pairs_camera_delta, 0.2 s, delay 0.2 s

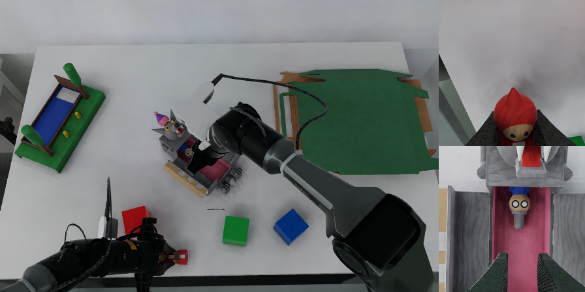R -31 10 823, -29 18 94, 61 -72 32, 22. L -102 226 796, 49 25 84, 2 -96 27, 22. Camera 850, -1 -42 -91

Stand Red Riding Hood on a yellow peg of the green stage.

R: position x=+0 y=+0 z=+0 rotation rx=+0.0 ry=-0.1 rz=+0.0 grip=-1 | L: position x=+3 y=-52 z=-35 rotation rx=+12.0 ry=+3.0 rz=+0.3 grip=-22
